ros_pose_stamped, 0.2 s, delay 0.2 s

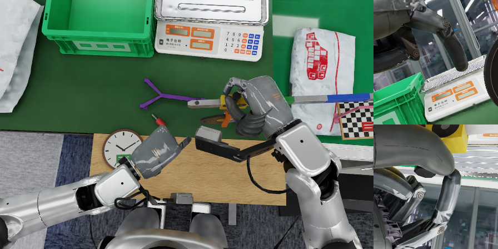R 392 -83 332, 35 41 -85, 90 12 42, 0, tips 59 148 86, 64 132 127, 26 100 80, 22 99 84, 8 124 87. L 305 10 163, 54 -28 -79, -52 63 -58, 67, tips 47 -113 134, 25 -157 151, -11 -109 87, -17 -112 85, -26 -133 88. Camera 209 -22 908, 20 2 -98, 9 -100 0
right_pose: {position: {x: 0.3919, y: -0.0826, z: 0.3321}, orientation: {x: 0.603, y: 0.748, z: 0.277, w: 0.007}}
right_gripper: {position: 0.0000}
right_thumb: {thumb_x: 0.0587, thumb_y: 0.1482, thumb_z: 0.0863}
right_index: {index_x: 0.0638, index_y: 0.1320, index_z: 0.1274}
right_middle: {middle_x: 0.0260, middle_y: 0.1002, middle_z: 0.0803}
right_ring: {ring_x: 0.0224, ring_y: 0.0986, ring_z: 0.0836}
right_little: {little_x: 0.0082, little_y: 0.1239, little_z: 0.0872}
left_pose: {position: {x: 0.3048, y: 0.0105, z: 0.1629}, orientation: {x: -0.355, y: 0.878, z: -0.243, w: 0.211}}
left_gripper: {position: 0.0674}
left_thumb: {thumb_x: 0.0468, thumb_y: -0.1134, thumb_z: 0.1340}
left_index: {index_x: 0.0252, index_y: -0.1572, index_z: 0.1511}
left_middle: {middle_x: -0.0111, middle_y: -0.1091, middle_z: 0.0869}
left_ring: {ring_x: -0.0171, ring_y: -0.1116, ring_z: 0.0852}
left_little: {little_x: -0.0263, little_y: -0.1330, little_z: 0.0885}

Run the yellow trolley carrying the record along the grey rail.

right_pose: {position: {x: 0.3987, y: -0.1364, z: 0.3303}, orientation: {x: 0.604, y: 0.748, z: 0.275, w: 0.010}}
right_thumb: {thumb_x: 0.0589, thumb_y: 0.1480, thumb_z: 0.0867}
right_index: {index_x: 0.0637, index_y: 0.1317, index_z: 0.1273}
right_ring: {ring_x: 0.0224, ring_y: 0.0986, ring_z: 0.0837}
left_pose: {position: {x: 0.3049, y: 0.0106, z: 0.1629}, orientation: {x: -0.356, y: 0.877, z: -0.243, w: 0.211}}
left_gripper: {position: 0.0697}
left_thumb: {thumb_x: 0.0467, thumb_y: -0.1137, thumb_z: 0.1338}
left_index: {index_x: 0.0252, index_y: -0.1570, index_z: 0.1511}
